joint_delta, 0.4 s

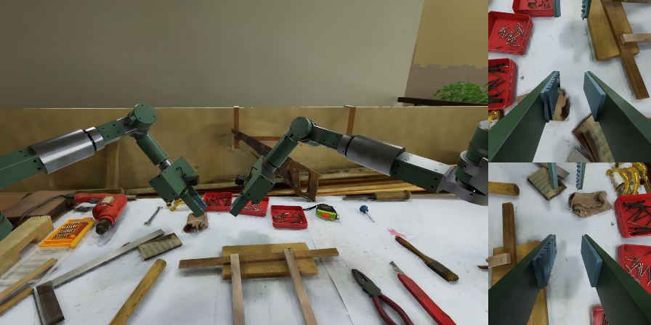R joints 12 91 -4 -38 126 73 -48, 708 22 94, 5 57 -82, 100 -10 0, 31. L joints -16 78 2 -47 -130 84 57, 716 125 88, -6 -57 -82, -100 9 1, 30. Torso joints 398. Base. Camera 125 0 429, 95 0 -32, 0 -100 0

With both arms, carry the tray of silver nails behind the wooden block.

R500500500500500500500498 L500500500500500500500499 B520499488
